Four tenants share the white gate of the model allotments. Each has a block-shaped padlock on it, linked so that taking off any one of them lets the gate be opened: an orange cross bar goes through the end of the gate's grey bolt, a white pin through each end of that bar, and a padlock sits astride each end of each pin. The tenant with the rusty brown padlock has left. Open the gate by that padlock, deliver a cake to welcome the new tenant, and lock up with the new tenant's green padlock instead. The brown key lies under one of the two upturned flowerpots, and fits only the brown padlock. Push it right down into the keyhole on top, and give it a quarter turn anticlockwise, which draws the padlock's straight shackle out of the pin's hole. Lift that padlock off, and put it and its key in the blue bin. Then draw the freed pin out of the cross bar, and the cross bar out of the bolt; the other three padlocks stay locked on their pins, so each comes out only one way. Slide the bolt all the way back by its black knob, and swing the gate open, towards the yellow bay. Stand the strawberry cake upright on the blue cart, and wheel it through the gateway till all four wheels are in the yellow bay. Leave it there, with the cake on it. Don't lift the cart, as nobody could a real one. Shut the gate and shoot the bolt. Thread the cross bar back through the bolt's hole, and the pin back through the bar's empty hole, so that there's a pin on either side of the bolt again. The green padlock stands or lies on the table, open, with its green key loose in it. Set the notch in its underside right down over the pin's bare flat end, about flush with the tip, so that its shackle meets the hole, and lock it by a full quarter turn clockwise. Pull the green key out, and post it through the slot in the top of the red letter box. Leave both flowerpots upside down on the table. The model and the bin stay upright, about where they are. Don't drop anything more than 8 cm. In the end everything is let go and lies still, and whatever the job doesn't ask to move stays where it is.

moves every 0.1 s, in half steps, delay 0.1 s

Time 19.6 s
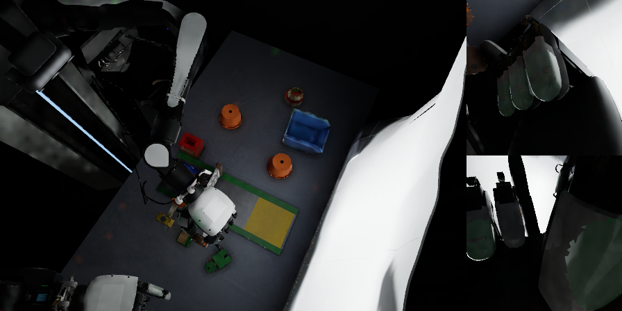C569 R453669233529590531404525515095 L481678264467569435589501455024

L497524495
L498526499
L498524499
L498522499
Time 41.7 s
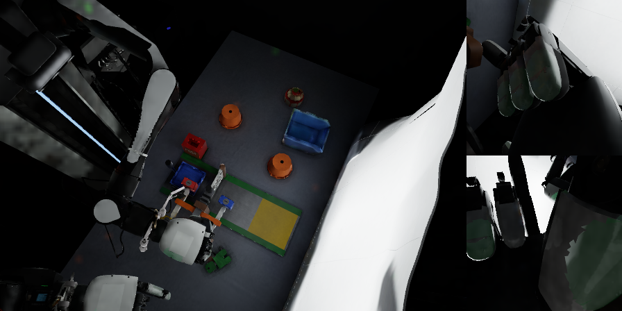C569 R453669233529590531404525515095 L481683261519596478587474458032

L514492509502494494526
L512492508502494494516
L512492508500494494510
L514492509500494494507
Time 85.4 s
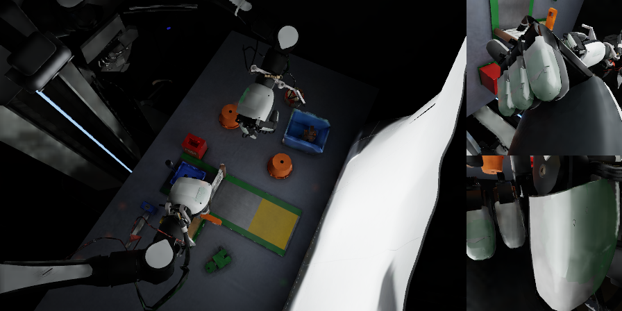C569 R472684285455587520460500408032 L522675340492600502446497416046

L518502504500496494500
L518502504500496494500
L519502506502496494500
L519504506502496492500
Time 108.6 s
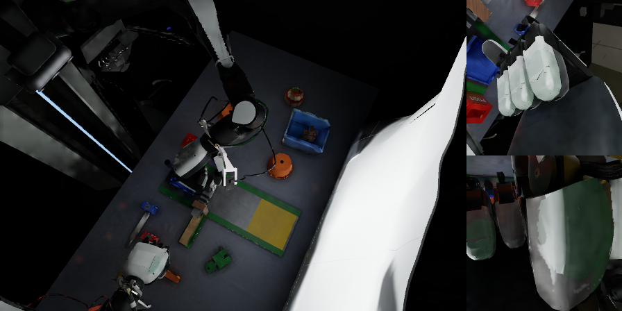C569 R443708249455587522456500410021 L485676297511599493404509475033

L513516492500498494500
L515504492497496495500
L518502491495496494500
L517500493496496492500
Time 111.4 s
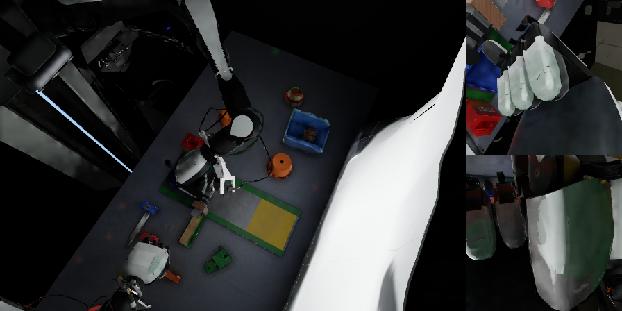C569 R443708249455587522456500410021 L485685297513599494404511476033

L518504495498496493500
L518502495498496493500
L518502495497496495494
L518502495495496494494
L518502495496496492488
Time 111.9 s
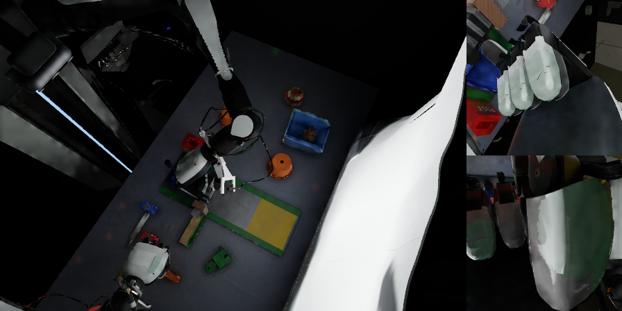C569 R443708249455587522456500410021 L485685297513599494404511475030

L518504495498496493488
L516504495498496493488
L518502495498496493490
L518502495498496493491
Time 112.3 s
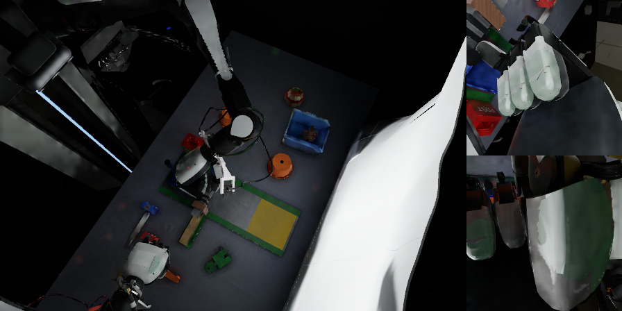C569 R443708249455587522456500410021 L485685296513599494404511476016

L518502495497496495493
L518504495497496495495
L518504495498496493495
L518504495498496493504
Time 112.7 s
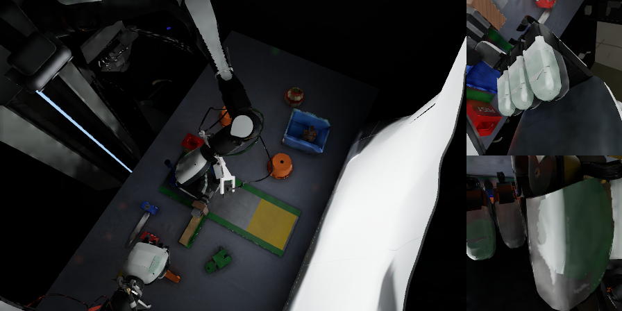C569 R443708249455587522456500410021 L485685296513599494404511475016

L518502495498496493500
L523502505498496493500
L531502516498496493500
L533504523498496493500
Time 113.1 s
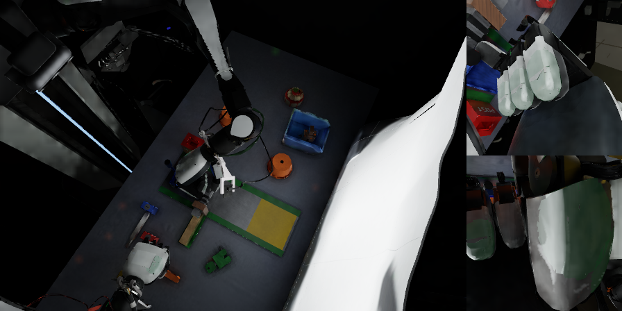C569 R443708249455587522456500410021 L485685297513599494404511476016

L537504529498496493500
L536504530498496493500
L536504530498496493500
L536504530498496493500
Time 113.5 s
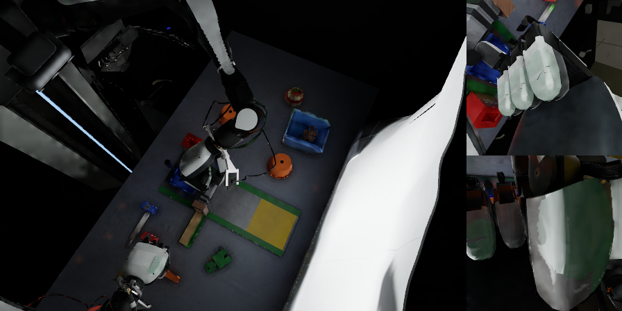C569 R443708249455587522456500410021 L487685301512599493404511476016

L537504529500494494500
L532504519500494494500
L525504508498496493500
L527504500498476493500
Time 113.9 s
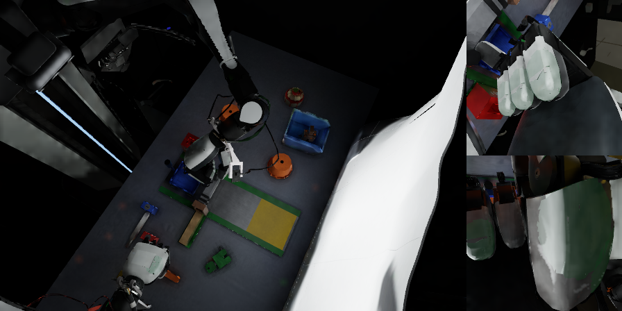C569 R443708249455587522456500410021 L489685305512599493404510476015

L530502497498458493500
L536502499498444493500
L539502502498436493500
L542500505496434492500
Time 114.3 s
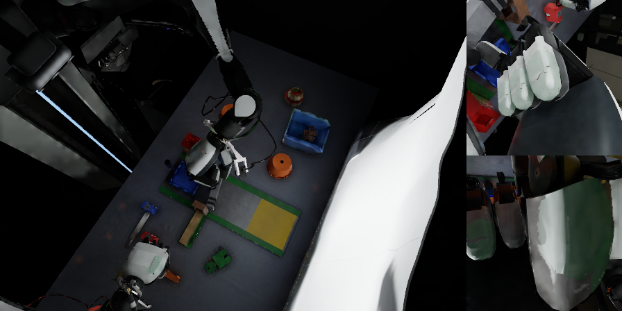C569 R443708249455587522456500410021 L492685304513599497414510450015

L541500509496434492500
L540498513499432491500
L540498513499432491500
L536496513496436492500
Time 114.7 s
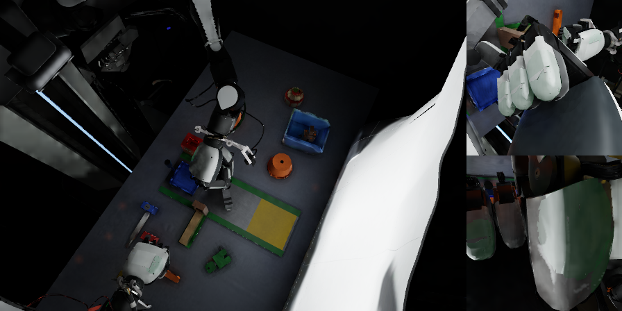C569 R443708249455587522456500410021 L496685305513599503445510417015

L536494513496438492500
L532494512492448493500
L529494509487460489500
L524496512488470492500
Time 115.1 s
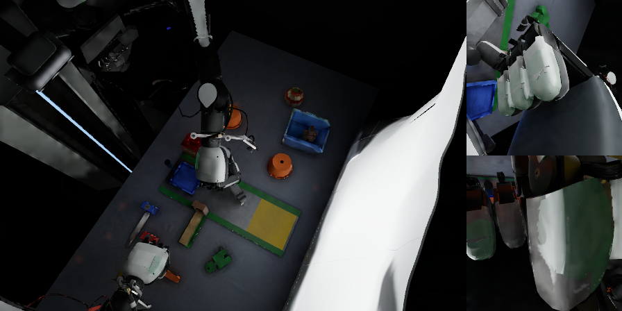C569 R443708249455587522456500410021 L499685307511599505479507403015

L522496511492478491500
L520496510495480494500
L518496508496480492500
L520496509499480491500
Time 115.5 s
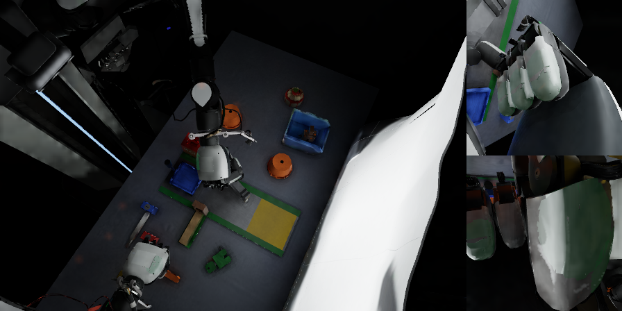C569 R443708249455587522456500410021 L500685308512599501492502400015

L518496508503480490500
L518498510506480494500
L516498509507478498500
L515500513511468504500
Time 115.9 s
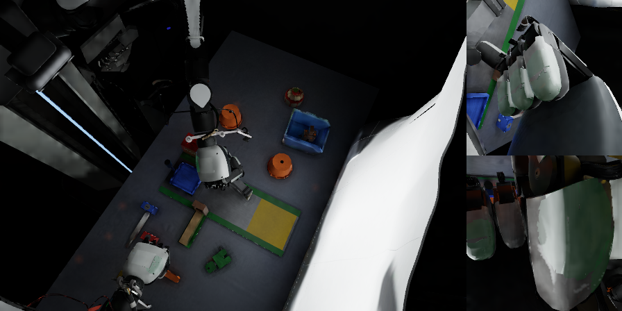C569 R443708249455587522456500410021 L500685308514599504501504400015

L520500517513458504500
L519500519510450503500
L521496519507448498500
L519496514507470492500
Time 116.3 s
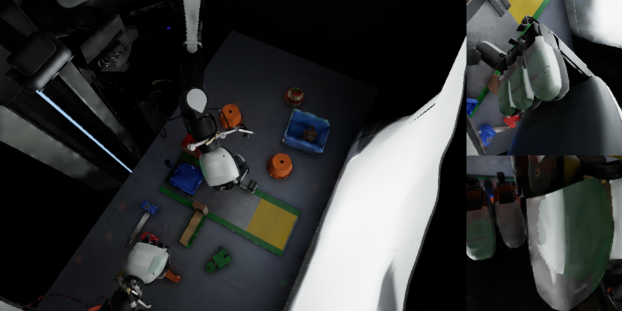C569 R443708249455587522456500410021 L502685310505599511528509404015

L516496509505488491500
L515496507504496493500
L518496510504496493500
L520496510503496490500
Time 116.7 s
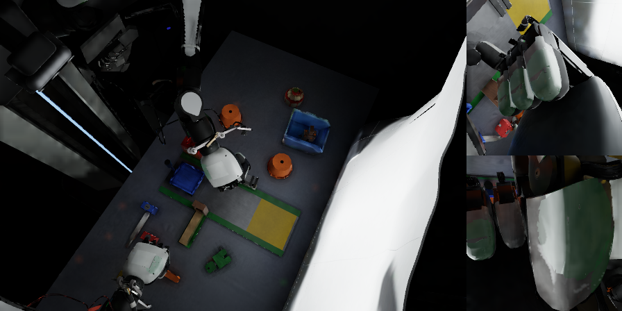C569 R443708249455587522456500410021 L502685311504599512536510407015

L518494510502496492500
L518494510504498493500
L518496510504498493500
L518496510502496492500
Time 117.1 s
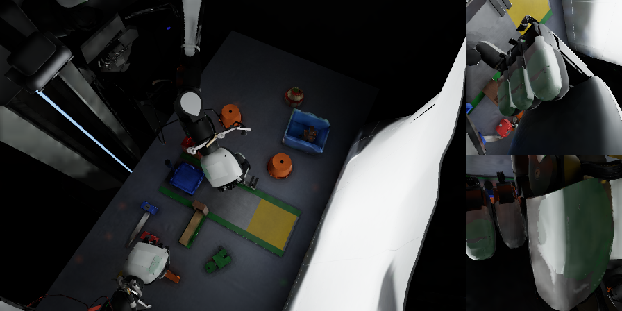C569 R443708249455587522456500410021 L502685311504599512536510407015

L520496510502496492500
L520496510504496493500
L518496510504496493500
L518494508502496492500
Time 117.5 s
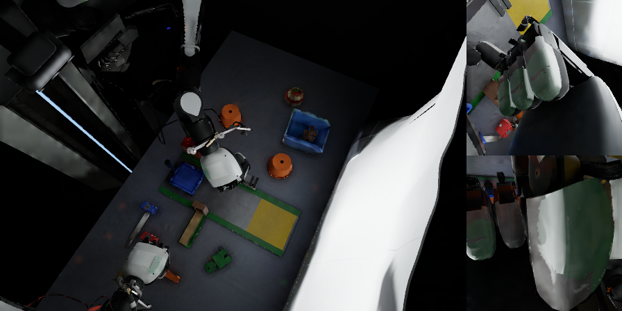C569 R443708249455587522456500410021 L502685311505599512536510407015

L518494510502496492540
L520494510504496493540
L520494510504496493540
L518496508502496494540
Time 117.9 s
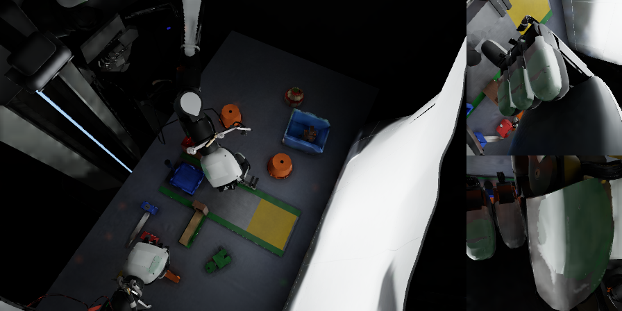C569 R443708249455587522456500410021 L502685311505599513536510407037

L519474512502496492540
L520452517502496492537
L533458536499492496527
L553478559499486497517
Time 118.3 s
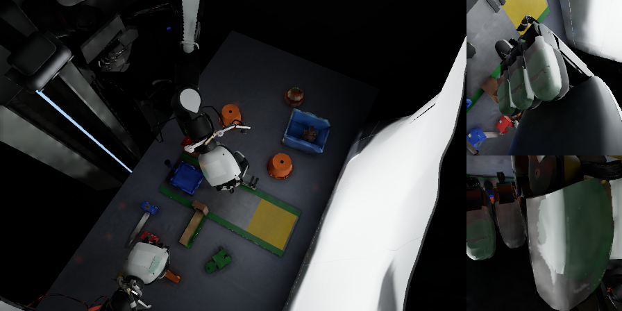C569 R443708249455587522456500410021 L501681311505599512534510407076

L584496600500480500510
L606502630499478502507
L622506652499474502505
L629506663499470502505
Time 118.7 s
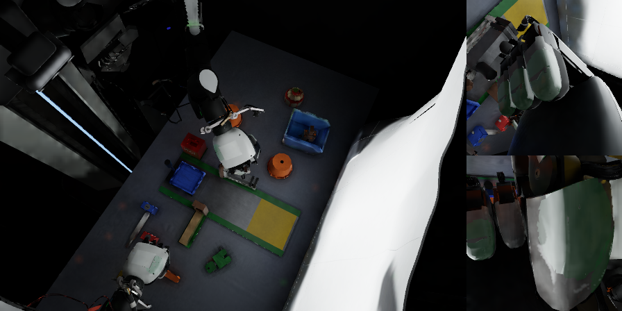C569 R443708249455587522456500410021 L510681324498600508539508408085

L626504664498472499500
L619502660496472499500
L614502656499476497500
L610502650499476497500
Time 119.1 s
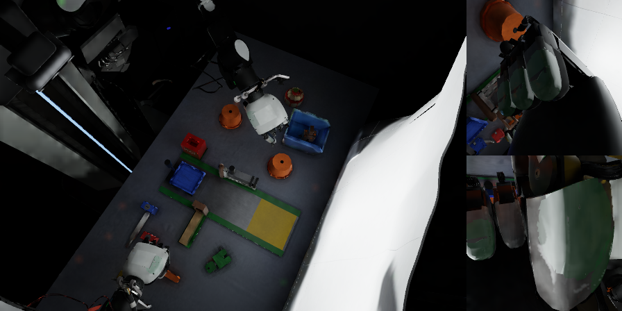C569 R443708249455587522456500410021 L529684348491600501551506414086

L604502642499478497500
L598504634498480499500
L590504621501484498500
L584506613503486499500
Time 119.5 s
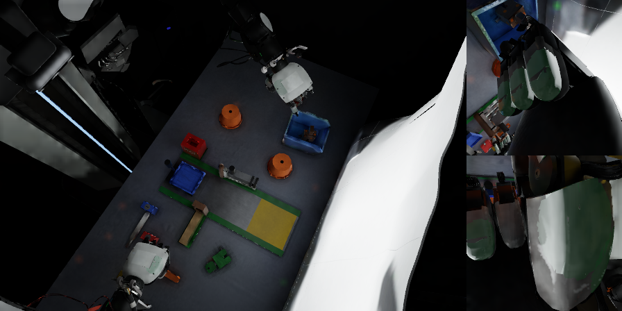C569 R443708249455587522456500410021 L546684372489599493562502422086

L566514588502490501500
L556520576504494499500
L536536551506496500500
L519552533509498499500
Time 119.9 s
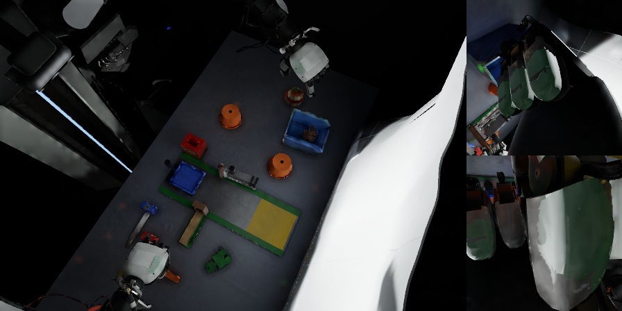C569 R443708249455587522456500410021 L557684385488599488567499426086

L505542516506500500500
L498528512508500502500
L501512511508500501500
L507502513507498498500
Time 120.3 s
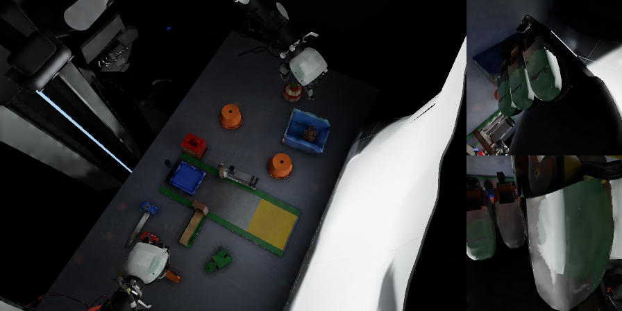C569 R443708249455587522456500410021 L558692388486598489567501426086

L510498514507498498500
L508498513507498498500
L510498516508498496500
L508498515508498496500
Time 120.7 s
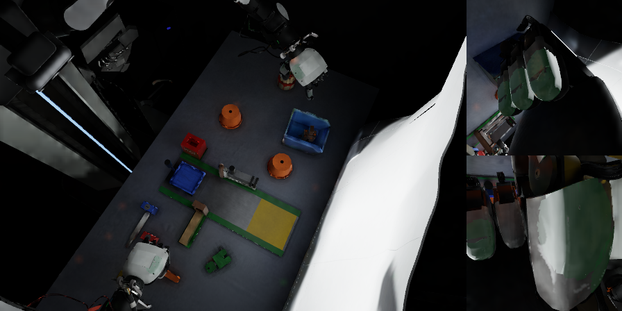C569 R443708249455587522456500410021 L558692387486598488567501426086

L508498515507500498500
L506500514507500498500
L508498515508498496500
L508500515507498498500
